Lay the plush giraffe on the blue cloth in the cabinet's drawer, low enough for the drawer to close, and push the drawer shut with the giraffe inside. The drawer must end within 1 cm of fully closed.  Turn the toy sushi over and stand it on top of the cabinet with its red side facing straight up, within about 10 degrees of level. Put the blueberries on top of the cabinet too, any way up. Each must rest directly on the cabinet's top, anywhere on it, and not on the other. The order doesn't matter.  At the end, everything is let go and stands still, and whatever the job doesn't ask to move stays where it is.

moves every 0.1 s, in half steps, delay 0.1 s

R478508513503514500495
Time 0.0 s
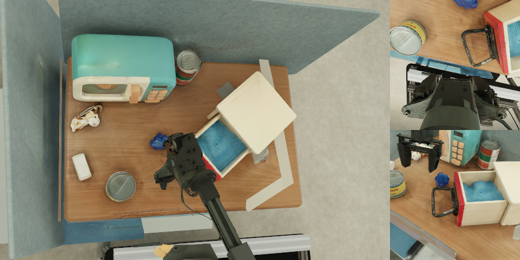C569 R552700267512595471406501466051

R455516517502526501500
R447522525504530501500
R442524525503532500500
R445522524503532500500
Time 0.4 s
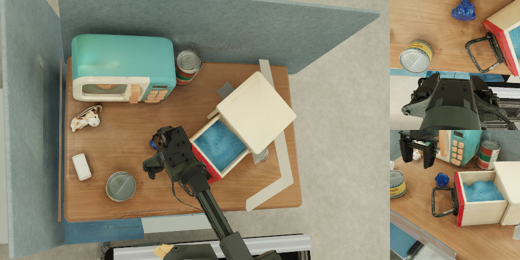C569 R546703272508596475401505487047

R443524523503532500500
R445524524503532500500
R445522524503532500500
R446524523503532500500
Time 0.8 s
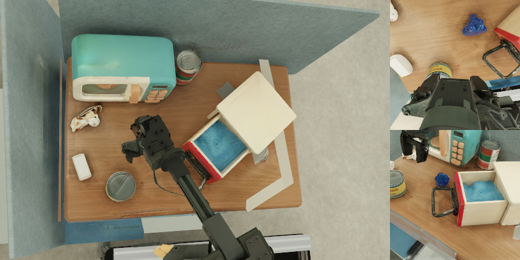C569 R534708279503598481402507517047

R446524523503532500500
R446524523504532498500
R451526523504532495500
R451526523502532497500
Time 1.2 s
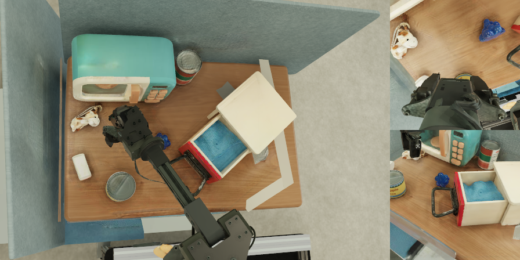C569 R523712286500599487410506543047

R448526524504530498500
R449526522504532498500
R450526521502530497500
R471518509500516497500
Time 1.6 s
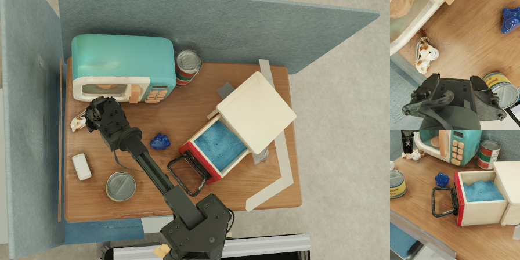C569 R512716293497600494424502565047

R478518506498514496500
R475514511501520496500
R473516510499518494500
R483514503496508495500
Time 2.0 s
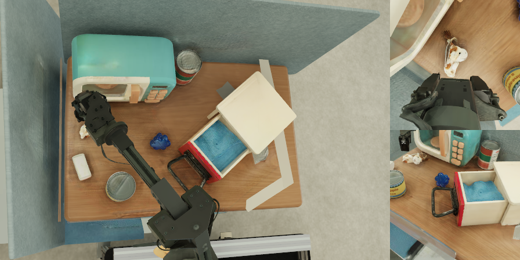C569 R507718296497600498433500574047

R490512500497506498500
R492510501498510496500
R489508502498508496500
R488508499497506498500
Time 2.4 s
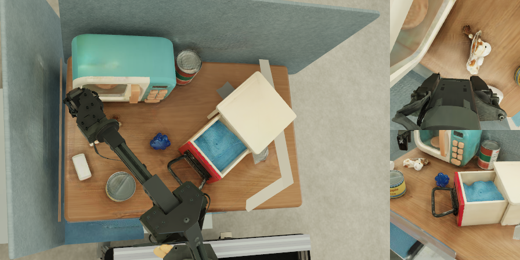C569 R504719298498600500438498579047

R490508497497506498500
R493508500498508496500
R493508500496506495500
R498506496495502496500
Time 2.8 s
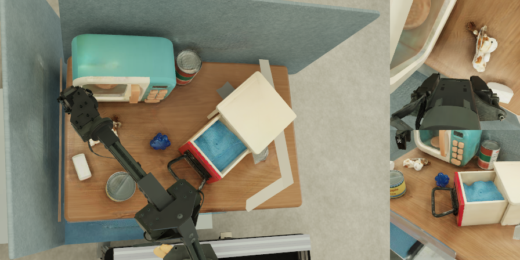C569 R501720300498600502443497582047

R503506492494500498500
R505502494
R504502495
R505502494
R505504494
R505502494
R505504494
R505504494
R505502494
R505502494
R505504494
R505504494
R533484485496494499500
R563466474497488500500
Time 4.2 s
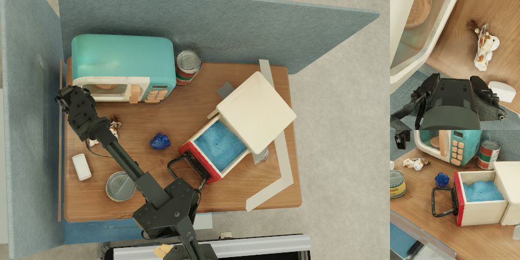C569 R501721299499600501443499582047

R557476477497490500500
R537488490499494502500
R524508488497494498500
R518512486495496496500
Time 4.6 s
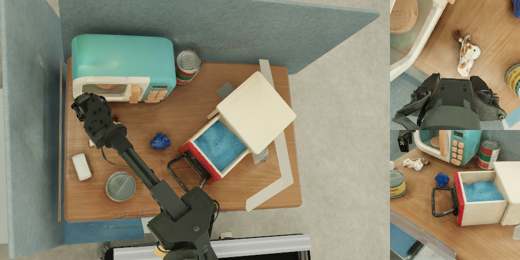C569 R508719295499600500438499579047

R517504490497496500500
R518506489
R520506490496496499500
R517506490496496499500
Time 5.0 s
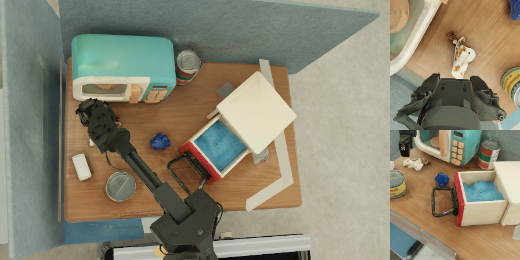C569 R511721294499600500436499577047

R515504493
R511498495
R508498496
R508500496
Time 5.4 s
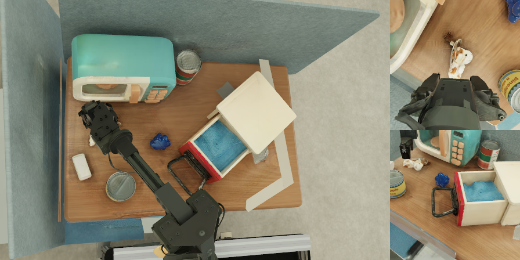C569 R512721293499600500435500576047

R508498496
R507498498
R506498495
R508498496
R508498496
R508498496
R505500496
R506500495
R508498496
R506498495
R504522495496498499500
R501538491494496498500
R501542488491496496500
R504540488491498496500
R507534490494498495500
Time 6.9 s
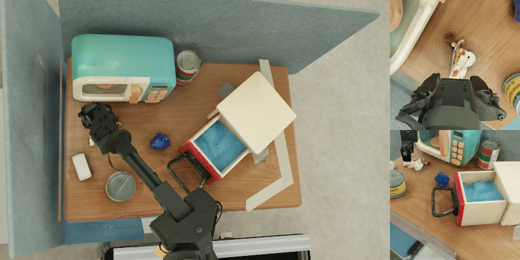C569 R511725294499600501435499576047

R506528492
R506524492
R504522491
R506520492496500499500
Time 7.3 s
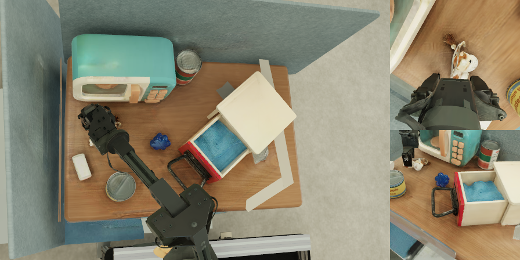C569 R511729294499600500435499576047

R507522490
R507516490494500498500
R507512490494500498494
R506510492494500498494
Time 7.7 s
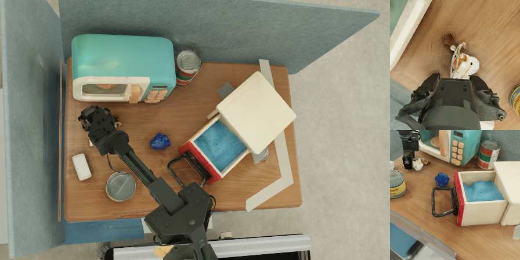C569 R511732294499600501434499576045

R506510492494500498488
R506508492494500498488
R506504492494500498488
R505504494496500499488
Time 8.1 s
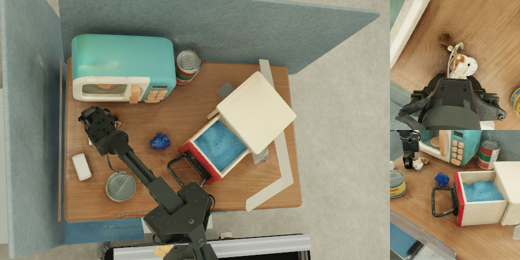C569 R512733294499600500434500576030

R505504494496500499488
R505504494496500499488
R506506492494500498489
R504506491494500498494
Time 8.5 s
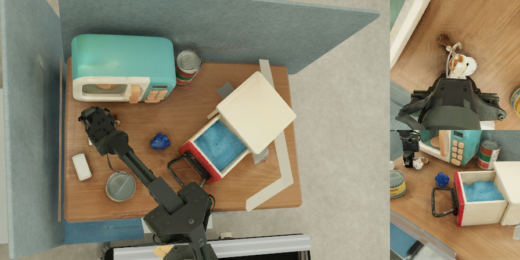C569 R511733294499600500434499576020

R506504492494500498494
R505504494496500499494
R504504491494500498504
R505504494
R506504492
R506504492
R506504492
R505504494
R505504494
R504504491
R506506492
R506504492
R516470495496504499500
R528434498496510499500
R559424494494524501500
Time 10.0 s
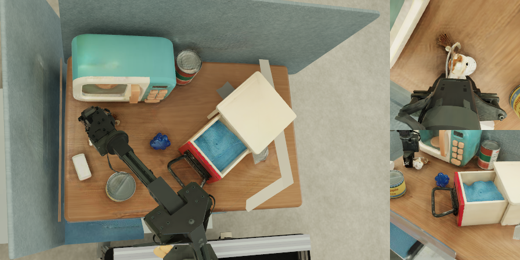C569 R512731293500600500435500576019

R585424495498536503500
R602430493497540500500
R602432493497540500500
R600432492496538502500
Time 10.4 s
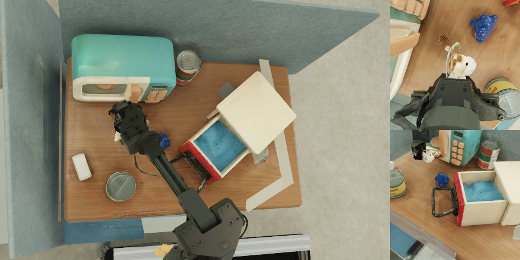C569 R527717293500600501453499588019

R600432492496538502500
R590444492496532499500
R578456492497526500500
R571466490496526502500
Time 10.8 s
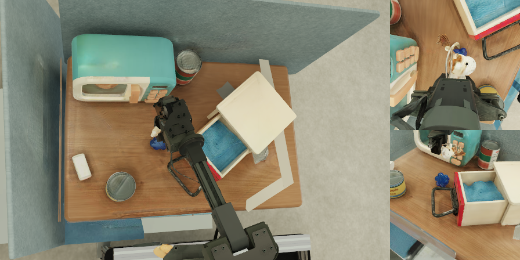C569 R545705294500600501474499597019

R547480490496518502500
R551488488494520501500
R564490487494526501500
R564490487494526501500
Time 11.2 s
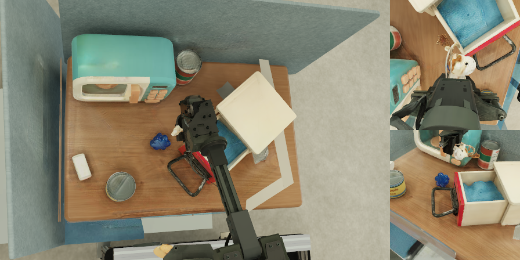C569 R557701294500600502490498600019

R563510489493528502500
R561532488493530502500
R554532490493526502500
R551538491496522502500
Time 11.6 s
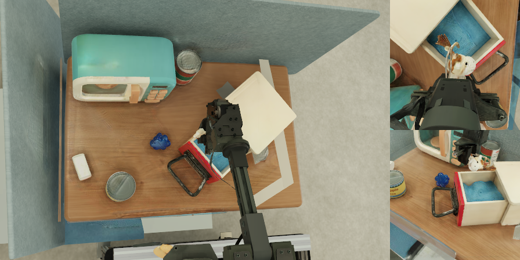C569 R568703293501600500507500600019

R547544490496520502500
R542546486493518502500
R534536488493516502500
R518522489493510502500
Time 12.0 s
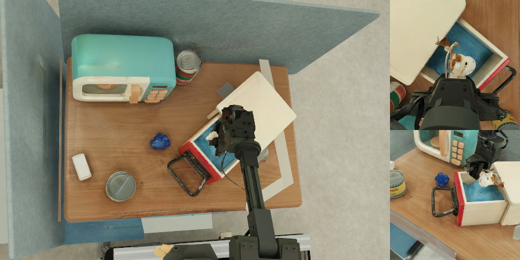C569 R577710293501600501519499598019

R508524489495504504500
R504526491
R503528490493502502500
R501522491493500502500
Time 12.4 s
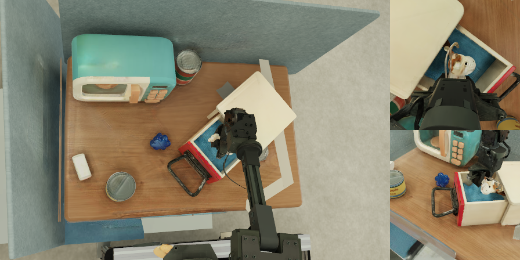C569 R579714293501600501522499598018

R500520490495500504500
R500520490
R501520488495502504500
R501518488493502502500
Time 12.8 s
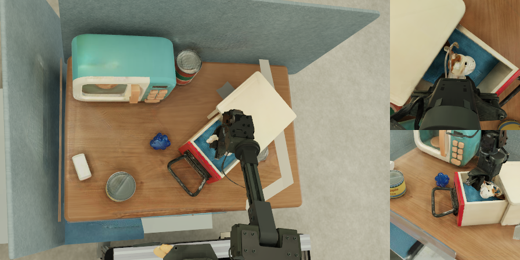C569 R579717293501600501522499598018

R503512490494500501517
R500510490496500502517
R500508490495502504511
R500504493
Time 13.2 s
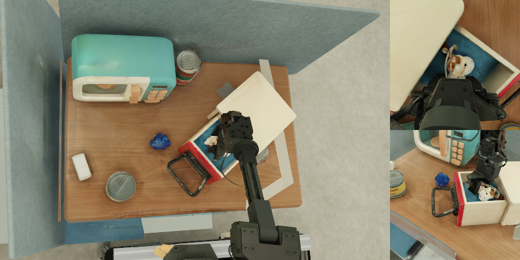C569 R579719292500600500522500598034

R500504493
R501504491
R501504491
R500504493
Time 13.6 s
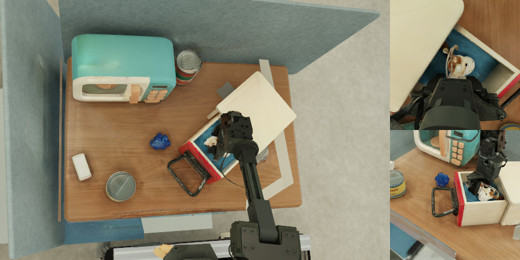C569 R579719292500600500522500598035

R501504491
R501502491
R500504493
R500504493
R502502494
R500502493
R500504493
R501464496498500503500
R500422500502500504500
R481434479500488503500
R461454459499474502500
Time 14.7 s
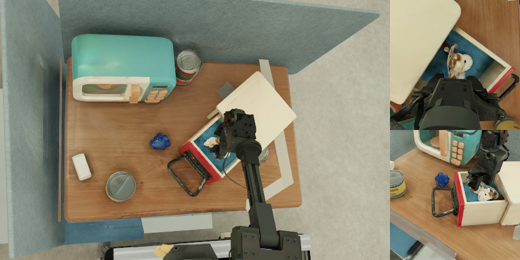C569 R579712292501600500521500598035

R460474456494474501500
R452484450496470502500
R451484442498466503500
R460488453498474503500
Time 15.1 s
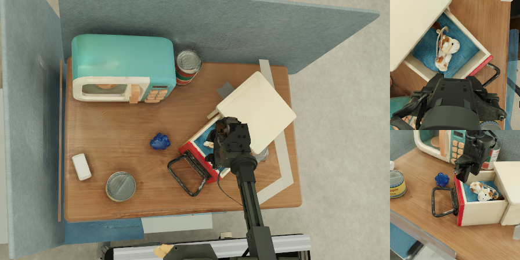C569 R571707284500600501503499600035

R460490453496474502500
R455492440494470501500
R457492444496474502500
R457498451498468503500
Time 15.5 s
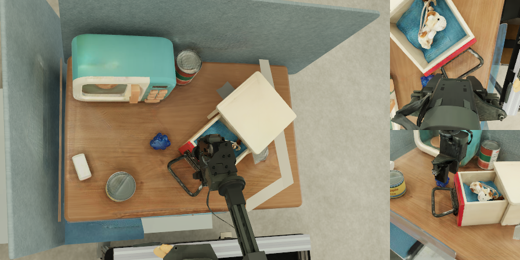C569 R563705275500600501486499599035

R455508450499460502500
R459530451494458501500
R469544458493458500500
R485560469493460500500
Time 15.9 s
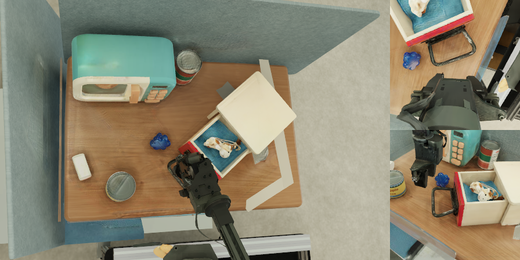C569 R555708267500600500461500592035

R493570480493458500500
R507574488491466499500
R517576490491470499500
R517554490491482499500
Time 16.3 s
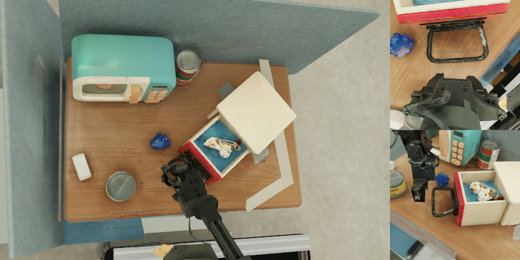C569 R553721266499600502436498577035

R533524509490496497500
R547504537494500498500
R544502532496504499500
R546500539
